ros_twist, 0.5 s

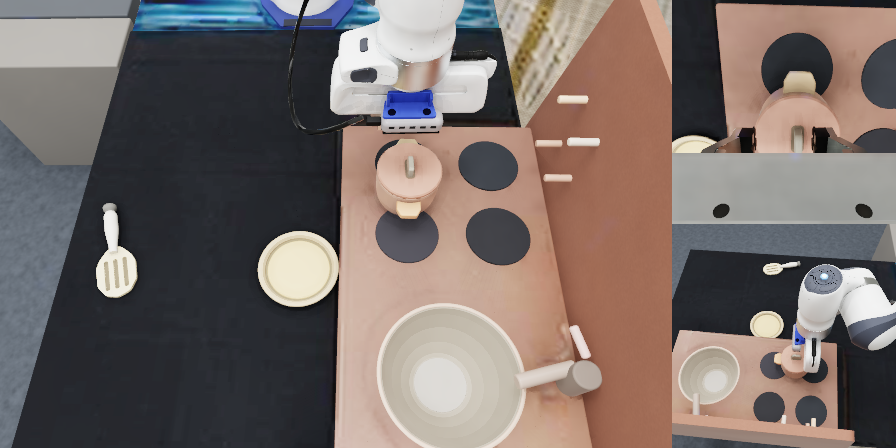R 500 172 187, -1 1 -100, -1 100 1, 42. Camera 946 94 737, -46 -2 -89, -1 100 -2

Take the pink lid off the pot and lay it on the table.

twist: {linear: {x: 0.006, y: 0.016, z: -0.009}, angular: {x: 0.00, y: 0.00, z: 0.00}}
gripper: {position: 0.042}
